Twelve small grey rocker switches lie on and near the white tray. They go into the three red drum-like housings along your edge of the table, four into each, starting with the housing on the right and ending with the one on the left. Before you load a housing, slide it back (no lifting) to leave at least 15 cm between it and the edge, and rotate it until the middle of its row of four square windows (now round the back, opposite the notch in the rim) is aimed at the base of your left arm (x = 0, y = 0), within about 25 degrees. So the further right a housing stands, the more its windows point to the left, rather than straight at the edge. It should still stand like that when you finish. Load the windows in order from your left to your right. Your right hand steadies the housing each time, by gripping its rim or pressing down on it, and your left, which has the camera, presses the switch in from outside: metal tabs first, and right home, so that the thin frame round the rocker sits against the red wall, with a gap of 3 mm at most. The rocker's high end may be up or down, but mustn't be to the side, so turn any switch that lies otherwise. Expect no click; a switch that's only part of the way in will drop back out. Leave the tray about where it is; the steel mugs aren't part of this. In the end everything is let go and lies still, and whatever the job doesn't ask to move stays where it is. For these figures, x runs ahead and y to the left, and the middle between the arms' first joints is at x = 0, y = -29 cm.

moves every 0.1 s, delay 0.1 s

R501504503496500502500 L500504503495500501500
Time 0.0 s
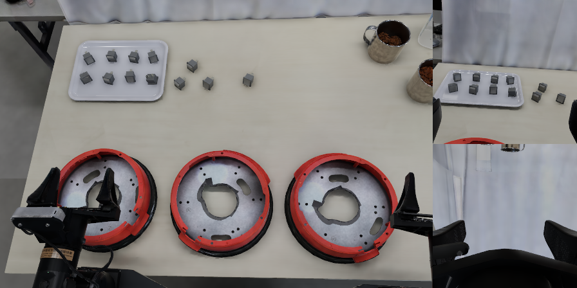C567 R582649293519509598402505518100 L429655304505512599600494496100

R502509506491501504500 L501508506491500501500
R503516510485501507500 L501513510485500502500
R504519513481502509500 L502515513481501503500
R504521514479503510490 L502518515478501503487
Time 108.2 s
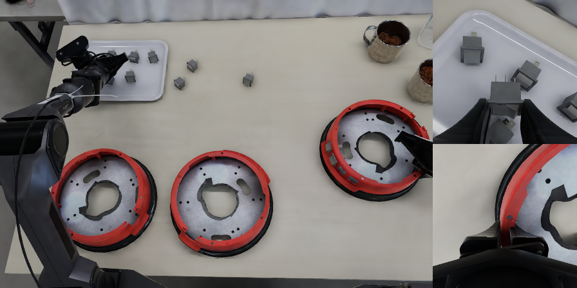C567 R597700313501600497426503567009 L415697391485568572589477540026

R498505501 L551478507504507483500
R498505501 L550478505504508484500
R498505501 L551479503503508484500
R498505501 L552480501502508483500
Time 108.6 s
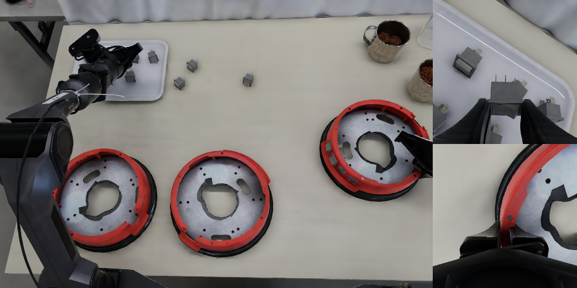C567 R597700313501600497426503567009 L429693393500567574586462534026

R498505501 L551481499502508483500
R498505501 L552482497501508483500
R498505501 L553482494500509483500
R498505501 L551483494499509484500
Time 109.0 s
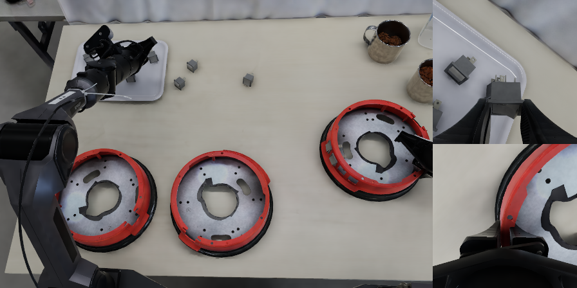C567 R597700313501600497426503567009 L442691393514566574580449530026

R498505501 L551485491498509484500
R498505501 L551487488497509484500
R498505501 L548488487497509485500
R498505501 L549490485495509485500
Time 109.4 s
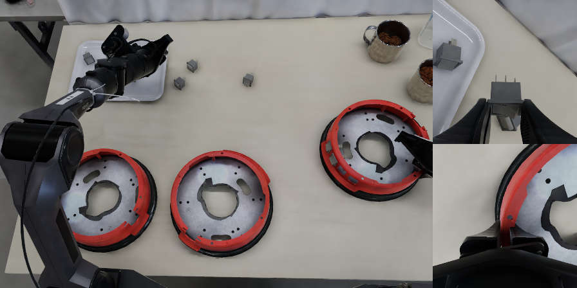C567 R597700313501600497426503567009 L456689390530565570574438527026

R498505501 L549492482494509484500
R498505501 L546493482493508485500
R498505501 L545497479492509486500
R498505501 L546500477491509486500
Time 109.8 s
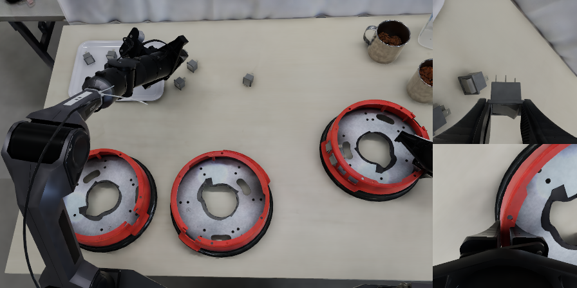C567 R597700313501600497426503567009 L469688386544564563565429528026

R498505501 L542502477491509488500
R498505501 L541506475490509488500
R498505501 L541508472488509488500
R498505501 L537507473488508489500
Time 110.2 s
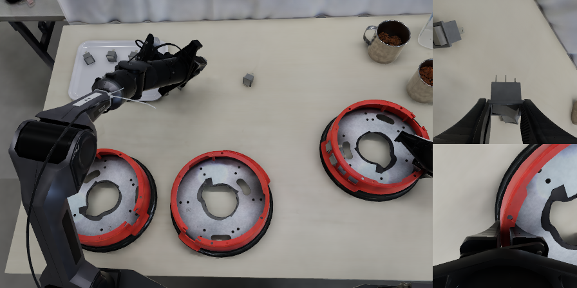C567 R597700313501600497426503567009 L481690380555564554558424531026

R498505501 L538508470487508489500
R498505501 L538510468486508489500
R498505501 L534509469487508490500
R498505501 L533510466486508490500
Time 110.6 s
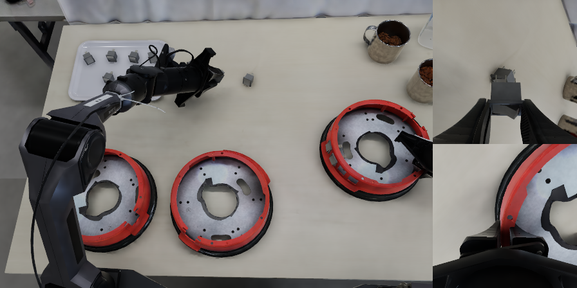C567 R597700313501600497426503567009 L491693372565563542551423537026

R498505501 L533511464485508490500
R498505501 L530509467486507491500
R498505501 L530510465485507491500
R498505501 L527509466485507491500
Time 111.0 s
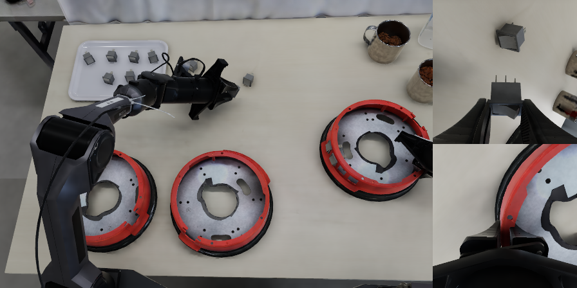C567 R597700313501600497426503567009 L499696364572562530547424545026

R498505501 L526509467486507492500
R498505501 L520506473489506493500
R498505501 L516507478491505494500
R498505501 L513508482493504495500
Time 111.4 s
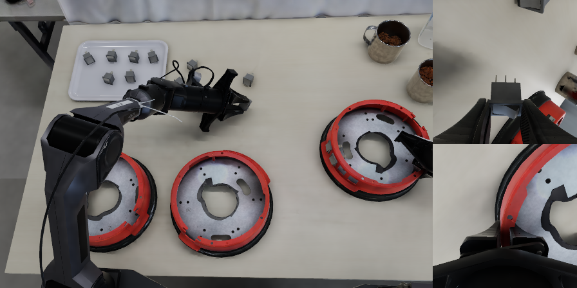C567 R597700313501600497426503567009 L505699357577561520545427551026

R498505501 L511509483494503496500
R498505501 L510508484495503496500
R498505501 L510507485496504497500
R498505501 L509504487496504497500
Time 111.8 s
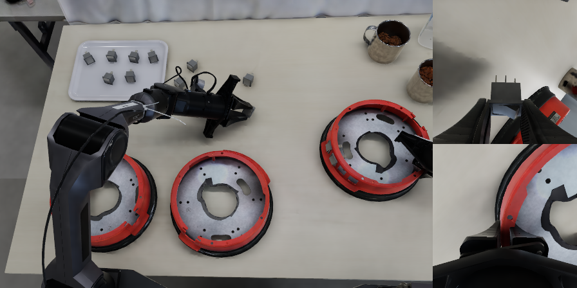C567 R597700313501600497426503567009 L507703355578560517543428554026

R498505501 L508504489497503497500
R498505501 L507504491498503497500
R498505501 L506503492499503497500
R498505501 L506502492499503497500
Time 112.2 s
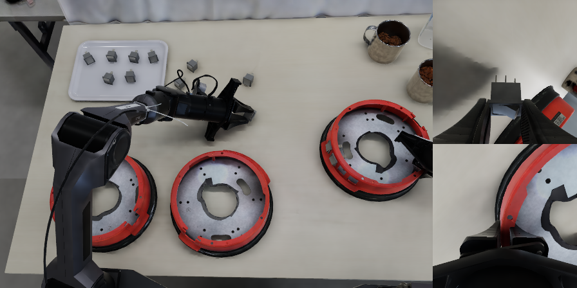C567 R597700313501600497426503567009 L507705354579560515543429555026

R498505501 L506501492499503498500
R498505501 L506500492499503498500
R498505501 L506499492499503498500
R498505501 L506499492499503498518
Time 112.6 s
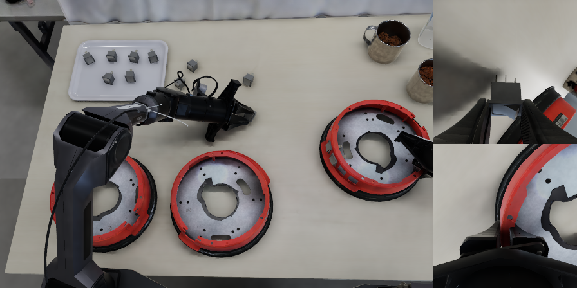C567 R597700313501600497426503567009 L507706354579560515543429555026

R498505501 L505499492499503498518
R498505501 L506499492499503498511
R498505501 L505498493499502498500
R498505501 L503499495
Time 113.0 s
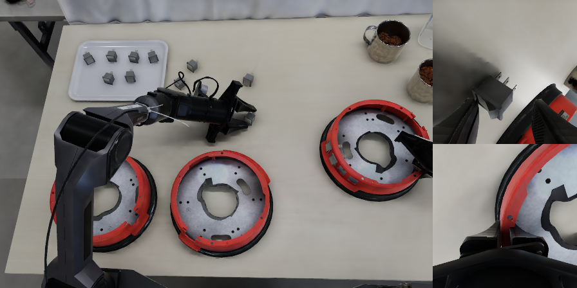C567 R597700313501600497426503567009 L508706352580559514544428555043

R498505501 L501499498
R498505501
R498505501
R498505501
